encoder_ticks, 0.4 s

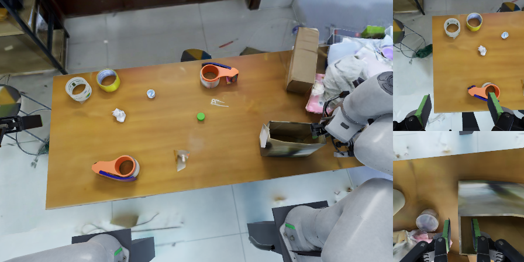R joints 42 -66 -70 -167 -66 110 -146, 286 -432 143, 0 1 -100, 6 100 1, 35. L joints 5 -63 6 -161 2 124 10, 344 405 396, 46 0 -89, -1 -100 0, 88. Camera 69 22 956, 33 -5 -94, -14 -99 0
2525,1298,1248,142,1299,3300,382,35,2103,1333,2118,218,2065,3464,2158,88

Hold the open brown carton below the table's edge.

2531,1283,1246,144,1295,3284,384,0,2103,1333,2118,218,2065,3464,2158,88
